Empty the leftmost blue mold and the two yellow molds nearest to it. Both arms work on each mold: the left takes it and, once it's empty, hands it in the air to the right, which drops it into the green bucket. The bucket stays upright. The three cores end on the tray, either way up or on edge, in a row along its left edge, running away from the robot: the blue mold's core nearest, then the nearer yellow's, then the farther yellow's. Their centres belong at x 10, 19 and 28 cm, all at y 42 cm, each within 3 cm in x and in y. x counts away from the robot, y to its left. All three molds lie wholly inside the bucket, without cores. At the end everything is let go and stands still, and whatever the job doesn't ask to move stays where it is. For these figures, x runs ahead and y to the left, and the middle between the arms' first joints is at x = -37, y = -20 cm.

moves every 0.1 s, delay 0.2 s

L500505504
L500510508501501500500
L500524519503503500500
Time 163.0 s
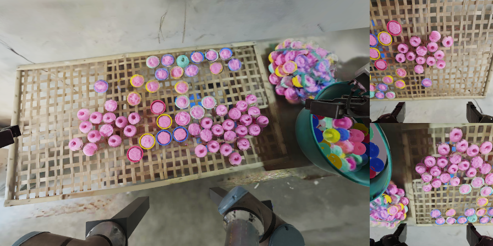C576 R589598288494588547401499489087 L407595268497588548400501491088

L500537530504505500500
L500553542506508499500
L500565551507509499500
L500573557508511499500
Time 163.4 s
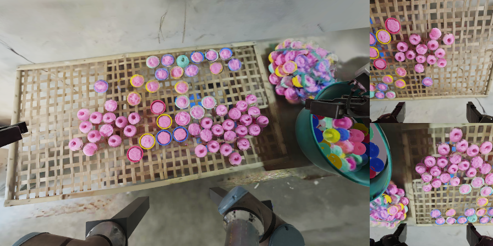C576 R589598288494588547401499489087 L407600272498587550400501493088

L500578560508511499500
L499580561509511499500
L499581562509511499500
L499581562509511499500
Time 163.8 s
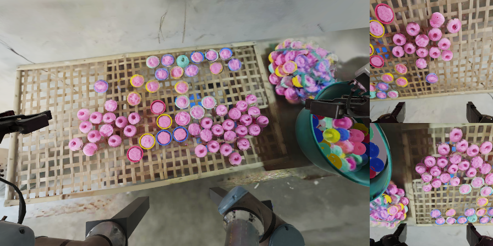C576 R589598288494588547401499489087 L408617285503584555400502502088

L499582562509512500500
L499582562509512500500
L499582561509512500500
L500582561509511499500
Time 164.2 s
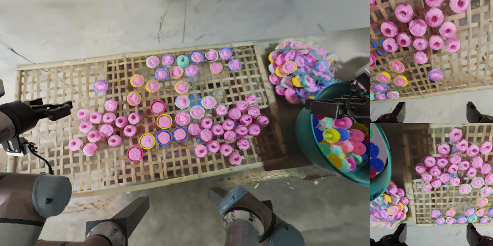C576 R589598288494588547401499489087 L408634299508580560401503510088

L500582561509511499500
L500581561508511499500
L500580561508511499500
L499572556508510499500
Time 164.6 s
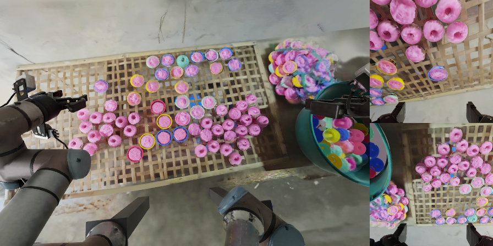C576 R589598288494588547401499489087 L408656316515575565402502521088

L499565550507509500500
L499551538506507500500
L499538529504505500500
L500524518503503500500
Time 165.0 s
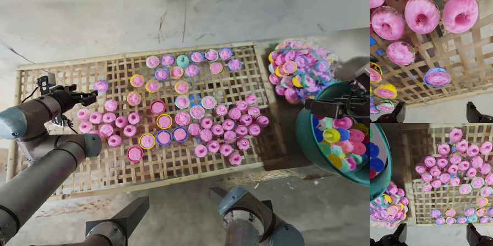C576 R589598288494588547401499489087 L408674329522571568404501530088

L500514511
L500507506
L500503503
L500501502
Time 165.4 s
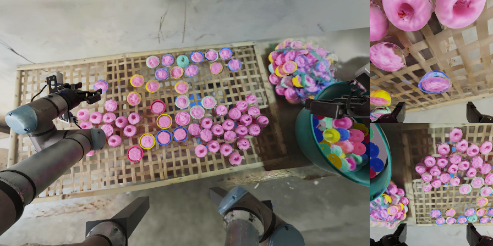C576 R589598288494588547401499489087 L408681335524569569405500533088

hold
hold
hold
hold
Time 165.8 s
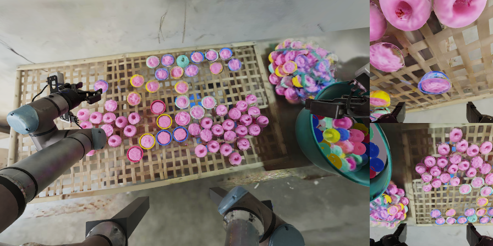C576 R589598288494588547401499489087 L408682335524568569406500533088

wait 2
L501506503
L502513507
L504525514
L506535521
L508540524
L509542525
L508535520500501500500
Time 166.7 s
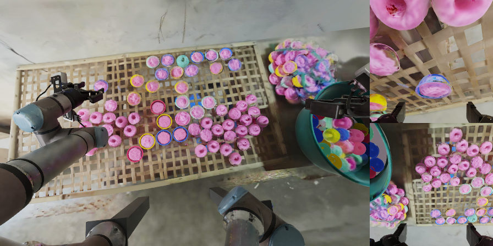C576 R589598288494588547401499489087 L408687338524568569406500533088

L506528516
L505519510500501500460
L503512506500501500460
L503507504500500500460
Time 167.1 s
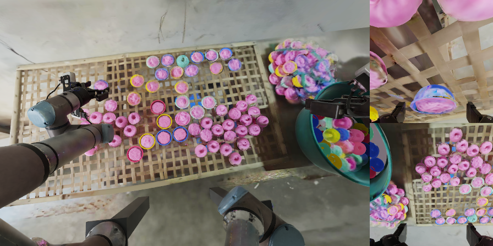C576 R589598288494588547401499489087 L410695343524568569406500533088

L502503502
L502502501500500500460
L501502500500500500460
L501502500500500500460
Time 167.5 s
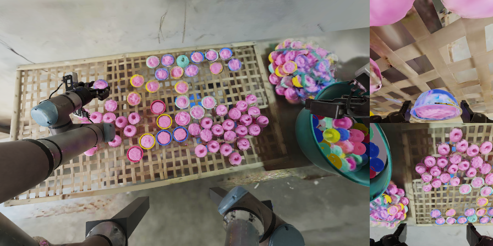C576 R589598288494588547401499489087 L410697345524568569406500533073

L501502500500500500460
hold
L501502499
L501502499
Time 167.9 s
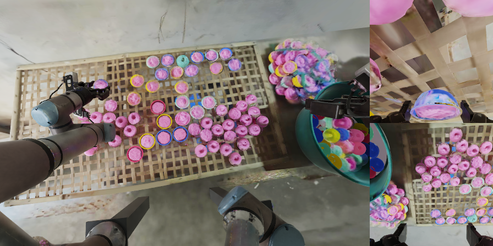C576 R589598288494588547401499489087 L411697345524568569406500533073

L501502499
R494502502500498501500 L500494498
R488504504501495502500 L499487498
R469511509502488505500 L497467496
R453517514503482508500 L494448495499501500490
R434524520504475512500 L482444487496505504490
R419529524504469514500 L471445478493509507490
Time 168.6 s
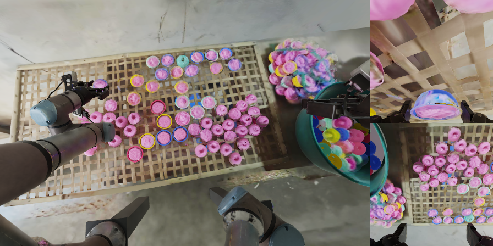C576 R586599289490587548401497485087 L410694345524568569406500533073

R409532526505465516500 L453461463488517514490
R403534527505463517500 L437476451484523520490
R400535528506462517500 L424491440480529525490
R399535528506461518500 L415500433478533528490
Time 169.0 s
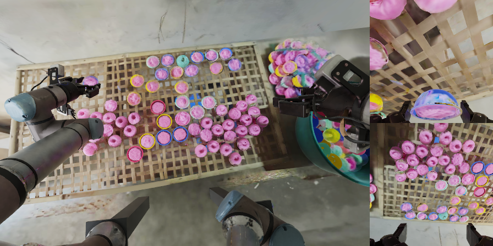C576 R568606295470584546409488462087 L404682340525573564408496540073

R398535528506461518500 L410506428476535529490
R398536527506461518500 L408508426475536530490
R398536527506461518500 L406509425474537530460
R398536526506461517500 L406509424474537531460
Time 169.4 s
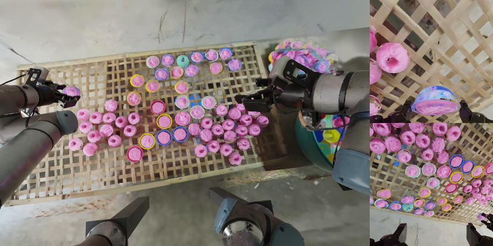C576 R544614302444575536428478434087 L384682326520588544424486563069

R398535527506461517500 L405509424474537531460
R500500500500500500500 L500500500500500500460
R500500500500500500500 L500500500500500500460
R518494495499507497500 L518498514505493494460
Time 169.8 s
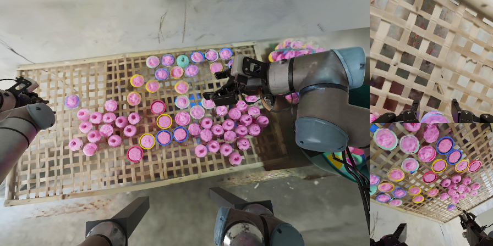C576 R521622309426565518456474414087 L362685309505598520450485585047

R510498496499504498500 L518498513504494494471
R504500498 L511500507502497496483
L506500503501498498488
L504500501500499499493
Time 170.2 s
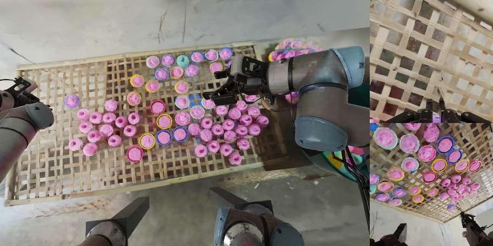C576 R523622308427566520454474415087 L363685310506597522448484584009

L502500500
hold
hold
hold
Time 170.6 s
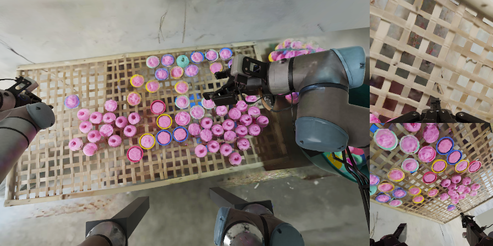C576 R523622308427566520453474416087 L364685311507597523447485583000

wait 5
L502499502502497499540
L504499503504493497540
L509498506509484493540
L514497509513476490540
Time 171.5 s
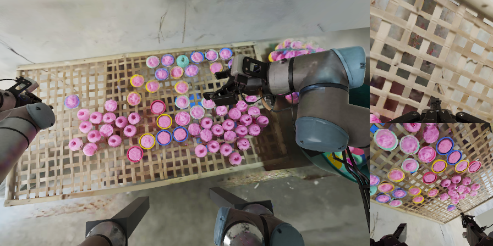C576 R523622308427566520453474416087 L364685310507597522447485583000

L518496511516469487540
L520495512518464485540
L522494513520461484540
L524494513521460483540
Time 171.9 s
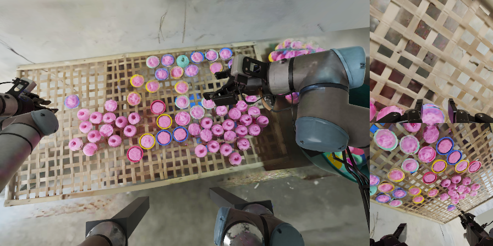C576 R523622308427566520453474416087 L367684312509594533432482571040

L524494513521459482540
L525494513521459482528
L525495513521459482513
L524495513521459482506
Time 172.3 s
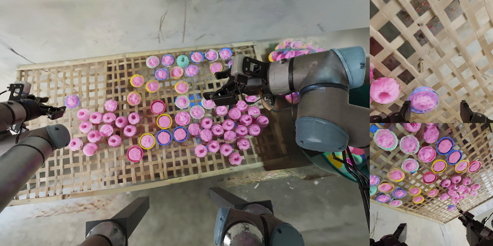C576 R523622308427566520453474416087 L372683315507586551411483541077

L522495512520461483500
L521495511519464484500
L517496508515471487500
L513497506512478490500
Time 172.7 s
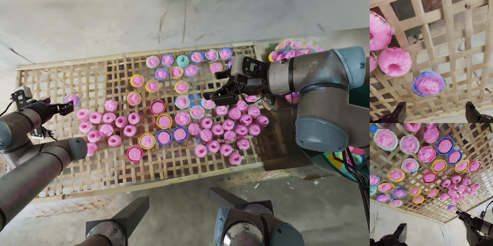C576 R523622308427566520453474416087 L378681319498575566401492507086

L509498504508486493500
L506499503505491496500
L503500502503495497500
L502500501501498499500
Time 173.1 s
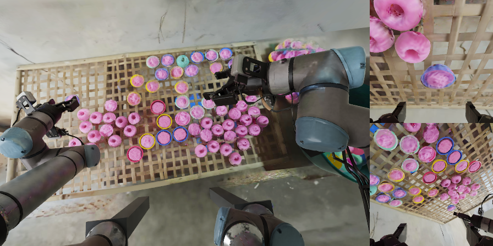C576 R523622308427566520453474416087 L381680320491569572401501486086

hold
hold
hold
hold
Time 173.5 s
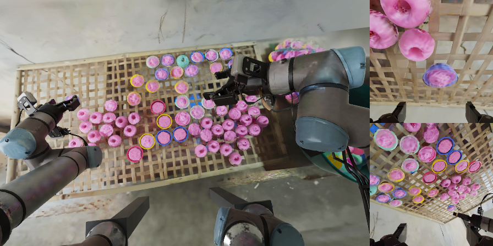C576 R523622308427566520453474416087 L382680321489567573401503483086

hold
L499508502
L498514504
L495527508500501501500
L493538511500502501500
L492543512499502502500
L491545512499502502500
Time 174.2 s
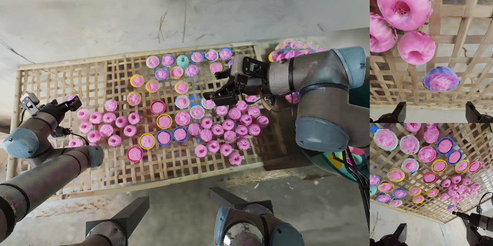C576 R523622308427566520453474416087 L382684321490568573401503483086

L493538510
L494530508
L496519506500501501460
L497511504500501501460
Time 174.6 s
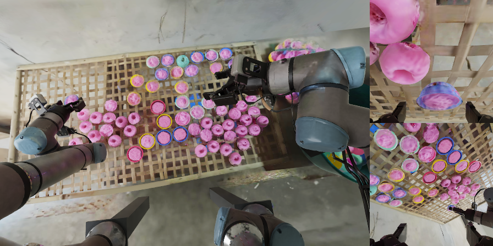C576 R523622308427566520453474416087 L380694324490568572401501485086

L498506502500500501460
L498502501
L498501501500500500460
L498501501500500500460
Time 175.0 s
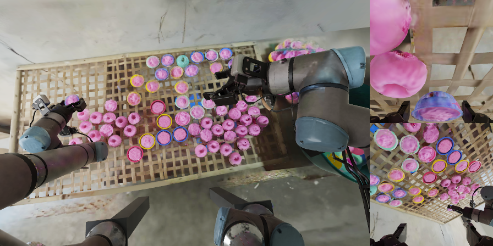C576 R523622308427566520453474416087 L380698325490568572401501486074

L499501500500500500460
L499501500500500500460
hold
hold
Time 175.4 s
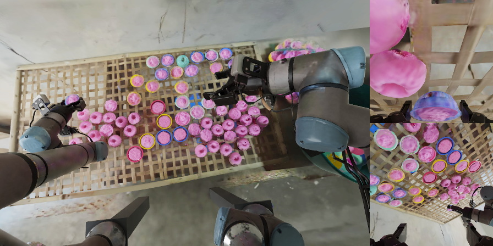C576 R523622308427566520453474416087 L379698326490568573401500486071

R494502502500498501500 L498493499
R489503503501496502500 L498486499
R473508507502490505500 L496468497
R460512511503485507500 L494450496499501500490
R443518516504478510500 L488444491496506503490
R430523519505474512500 L483444487493511505490
R427524520505472513500 L474459478487520510490
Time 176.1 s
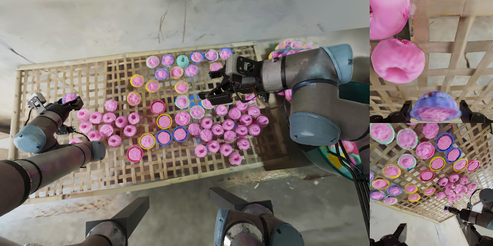C576 R518624309424563515460473412087 L379692325490568572401500486071

R427525519504473513500 L466473472482528514490
R440520516503477511500 L459487465477536518490
R453516512503482509500 L455497460474541521490
R469510508502488506500 L452503458472545522490
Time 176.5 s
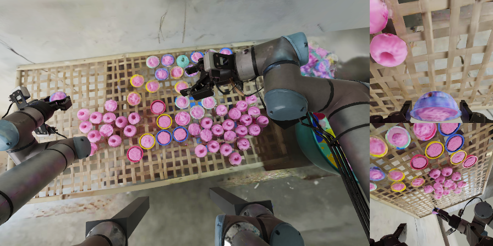C576 R501629314416555500483474405087 L373682321494575566400492501071

R481506505501493503500 L451505456471546522490
R490503503501497502500 L450507455470547523490
R495501502 L449507455469547523490
R497500501 L448507454469547523490
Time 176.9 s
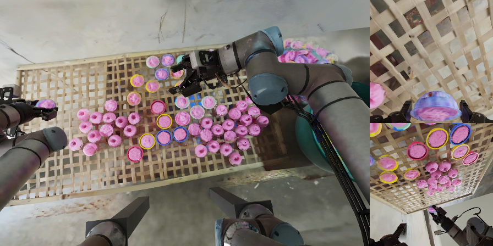C576 R492632316414550490496475403087 L362683311500588548410479539071

L448507455469547523490
L447507455469547523490
L447507455469548523490
L449509458470544524490
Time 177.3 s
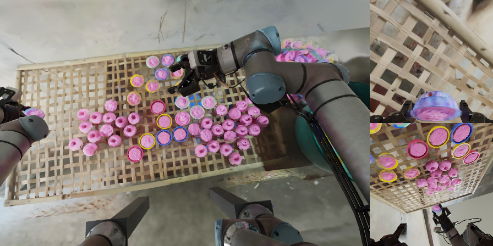C576 R491633317414550490497475403087 L350685301495597525437478575071

L451510461471540525490
L456513469475531529490
L462515477479523532490
L469516484484514535490
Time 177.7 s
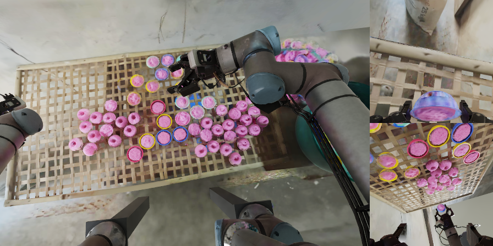C576 R491632317414550490497476403087 L337687291480598505473490596071

L474515490489508538490
L480510494492504538490
L485505497495502537490
L490500498496501536490
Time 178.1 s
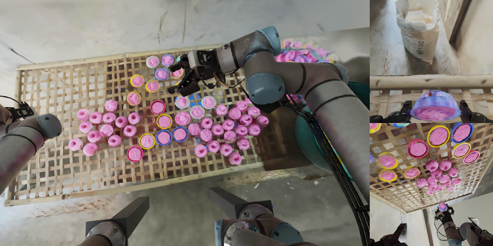C576 R491633317414549490497475403087 L329692286454588495489500599071

L493497499497501535490
L495494499497500534490
L496492499497500534490
L497487500497500532490
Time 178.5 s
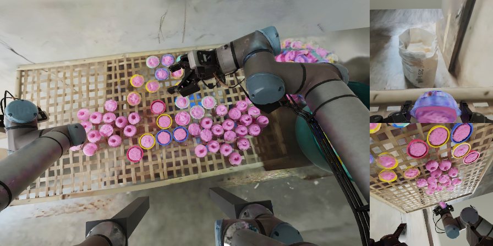C576 R491633317414550490497475403087 L325693286429570493490501600071

L497482500497500530490
L498481500498500524490
L499482500498501519490
L500487500499501512490
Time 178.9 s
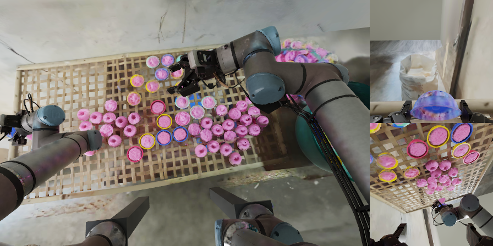C576 R491633317414550490497475403087 L324690286413548491490500600071

L500492500499500507490
L500496500499500504490
L500498500
hold
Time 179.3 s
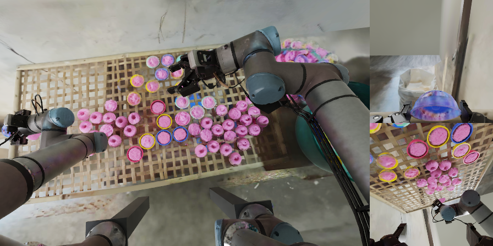C576 R491633317414550490497475403087 L324687286408537491491500600071

hold
hold
hold
L502493501503500499490
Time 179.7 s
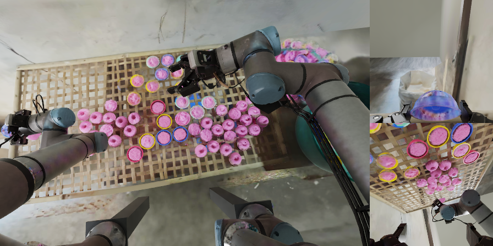C576 R491633317414550490497475403087 L324686285407536491490501600071

L505486501505500498490
L513469502512498496490
L521454502517497494490
L540448506528494489490
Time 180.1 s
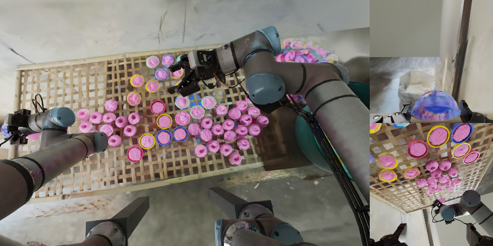C576 R491633317414550490497475403087 L325685286407536491490499600071

L556446510537491485490
L576452514547488479490
L590457517554486475490
L600462519557483471490
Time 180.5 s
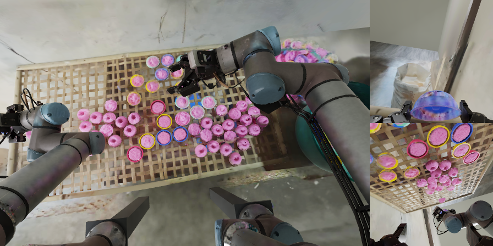C576 R491633317414550490497475403087 L333673288411545496485479597071

L606466521559482468490
L608469521558480464490
L609471522557479461490
L608472522555478457490
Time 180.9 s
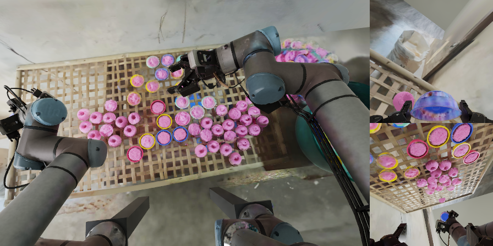C576 R491633317414550490497475403087 L356663293423562511465444575071

L608473522553477453490
L609474523550477449490
L609475523547477446490
L610476523542478443490
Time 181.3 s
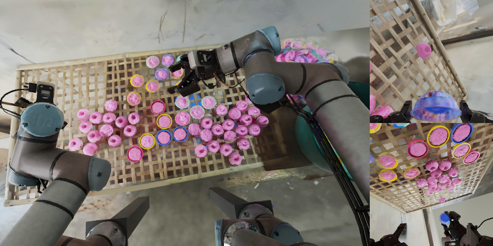C576 R491632317414550490497475403087 L381657298443576532433435536071

L611477523538478440490
L613477523532480436490
L614478523528481433490
L615479523522484431490
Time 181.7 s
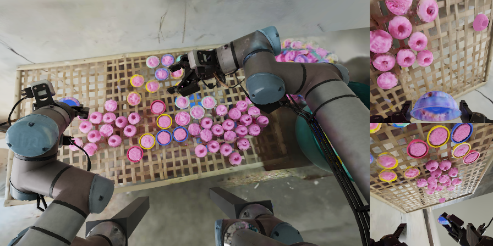C576 R491632317414550490497475403087 L408652304472580553406467501071

L616480523517486430490
L617482522510490429490
L617483522505493429490
L616484521499497430490
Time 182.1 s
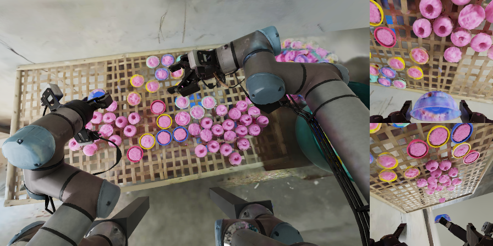C576 R491632317414550490497475403087 L435647310508573568404524485071

L614485520495500431490
L603486518493502438490
L592488515492504444490
L571491511493504457490
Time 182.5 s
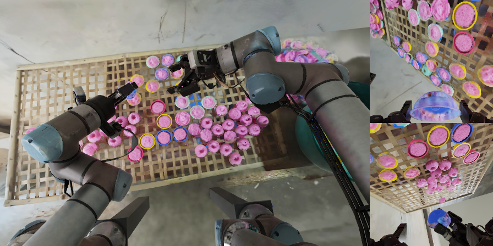C576 R491632317414550490497475403087 L464643315543557570435574481071

L553494508495503467490
L534496504497503479490
L520497502498502488490
L510498501499501494490
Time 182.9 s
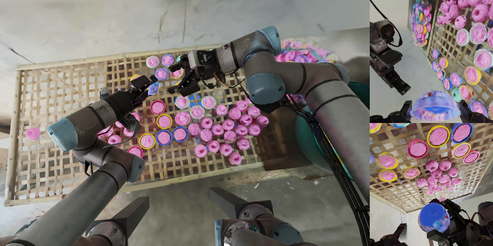C576 R491632317414550490497475403087 L481641319563541566465591477071

L505499500
L502499500
hold
hold
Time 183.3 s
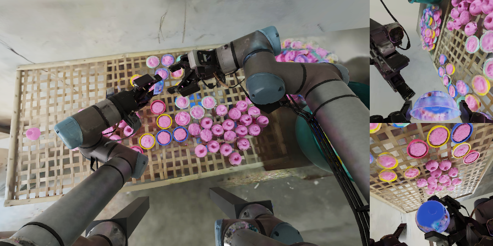C576 R491632317414550490497475403087 L486641319568535565474594476071

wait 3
R494504500
R489508499
R477516499
R467524497
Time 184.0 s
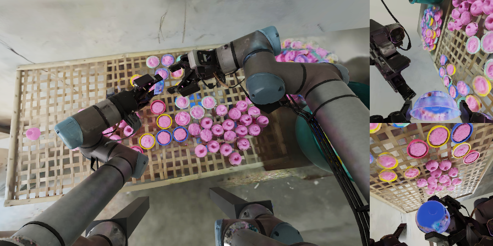C576 R491633317414550490497475403087 L486641319568535565475594476071

R463527497
R461528497
R467523497
R474518498
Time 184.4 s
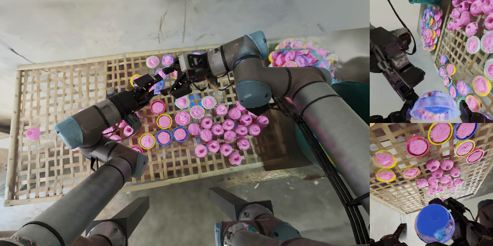C576 R484637317414550490497476403087 L486641319568535565475594476071

R483512498500500500460
R489508498499500500460
R494505499499500500460
R497503499
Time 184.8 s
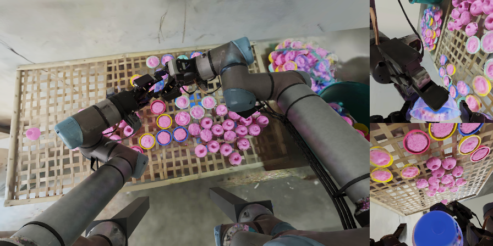C576 R478642316414550490497476403087 L486641319568535565474594476071

R498502499500500500460
R499501499500499500460
R499501499500499500460
R499501499500499500460
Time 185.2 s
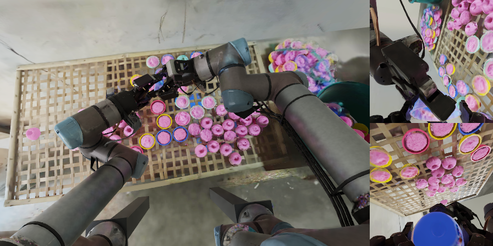C576 R477642316414550490497475403071 L486641319568535565474594476071

hold
hold
hold
L501499499501500499515
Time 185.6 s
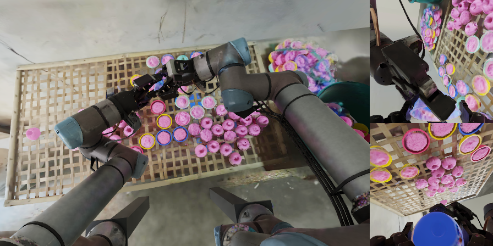C576 R477643316414550490497475403071 L486641319568535565474594476071

L501499499501500499515
R502502502 L497497496501500499515
R506504506 L494495493501501500515
R517508513500501499490 L484491484501501501515
